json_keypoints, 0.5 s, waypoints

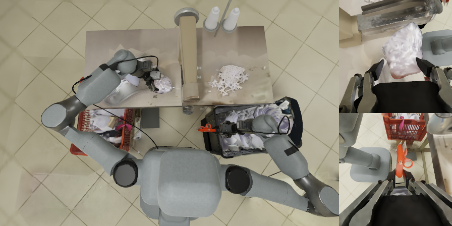R 211 -200 62, -4 57 -82, 100 7 0, 21. L 457 133 125, 0 -43 -90, -100 2 -1, 82. Camera 122 51 1138, 16 1 -99, 6 -100 0
{"right": {"points": [216.6, -268.3, 160.8, 190.6, -201.7, 62.2, 231.9, -198.6, 62.1]}, "left": {"points": [457.0, 184.1, 233.1, 406.5, 133.8, 124.1, 508.0, 131.9, 125.2]}}

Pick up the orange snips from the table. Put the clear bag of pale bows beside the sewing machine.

{"right": {"points": [216.5, -268.3, 160.7, 201.3, -201.0, 62.1, 221.3, -199.5, 62.1]}, "left": {"points": [565.4, 117.7, 204.0, 530.7, 97.9, 86.9, 589.4, 84.7, 87.2]}}
